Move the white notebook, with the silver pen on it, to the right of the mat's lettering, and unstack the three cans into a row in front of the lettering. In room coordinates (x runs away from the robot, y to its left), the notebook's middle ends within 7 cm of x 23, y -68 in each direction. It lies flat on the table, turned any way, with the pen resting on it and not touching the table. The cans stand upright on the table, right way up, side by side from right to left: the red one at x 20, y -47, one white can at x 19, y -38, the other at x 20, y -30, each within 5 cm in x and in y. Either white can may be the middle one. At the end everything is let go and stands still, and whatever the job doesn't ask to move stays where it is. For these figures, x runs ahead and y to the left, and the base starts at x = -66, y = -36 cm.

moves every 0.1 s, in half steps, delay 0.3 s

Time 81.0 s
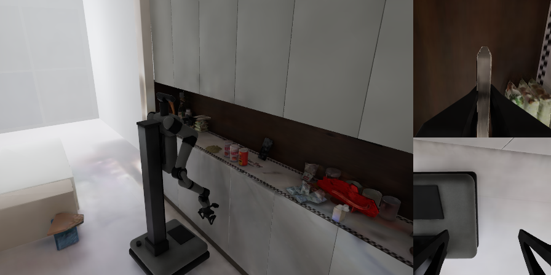C520 R502820672505600503566499425089e457702646 L482668844592499540501600501012e399700753

hold
hold
hold
hold
B497496498
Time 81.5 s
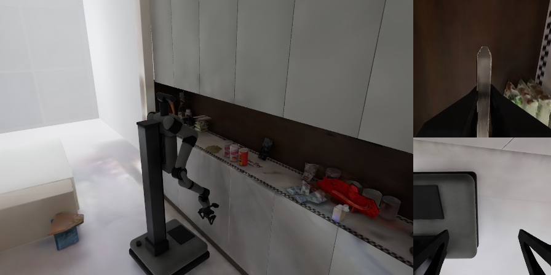C520 R502820672505600503566499425089e457702645 L482669844592499540501600500012e399700753

B494492495
B491488493
B489485492
B489484492
B489484492
B489484492
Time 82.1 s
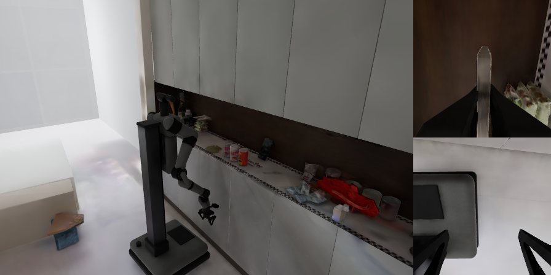C520 R502820669505600503566499425089e457702643 L484669841592499539501600500012e400700751

B488485492
B488485491
B488485491
B488484491
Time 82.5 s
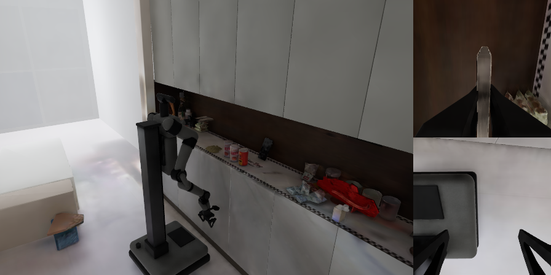C520 R502820663505600503564499424089e456702637 L487669835593499538501600500012e402700746

B488484491
B488484492
B488484492
B489484492
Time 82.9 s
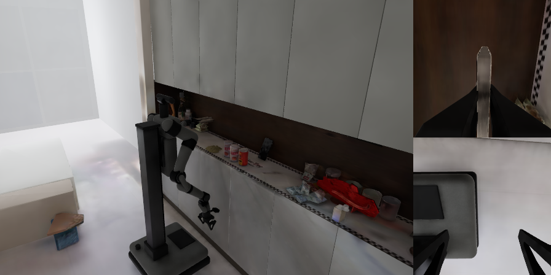C520 R502820656505600503563499422089e456702632 L490669829593499536501600500012e403700742

B489484491
B489485491
B488485491
B488485491
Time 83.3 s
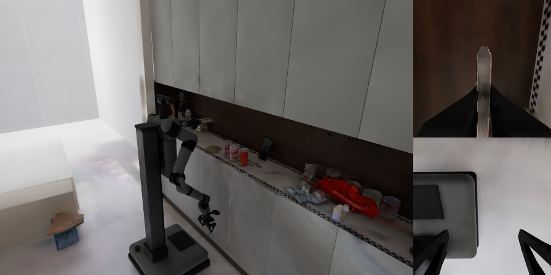C520 R502820650505600503562499421089e455702626 L493669822594499534501600500012e405700737

B488484492
B488484492
B488484492
B488484491
